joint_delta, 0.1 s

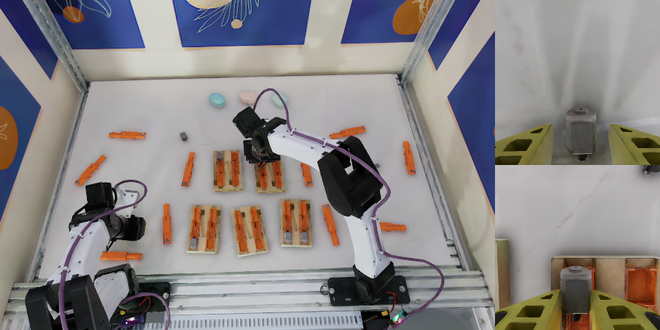R joints 38 122 91 -41 13 34, 400 -44 40, 38 2 -93, 4 -100 0, 19. L joints 13 57 22 -36 7 20, 188 329 15, 34 -4 -94, -13 -99 0, 35. Camera -178 -4 954, 51 0 -86, -3 -100 -2

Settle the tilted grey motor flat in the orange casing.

R501508503494502501486 L500500500500500500501
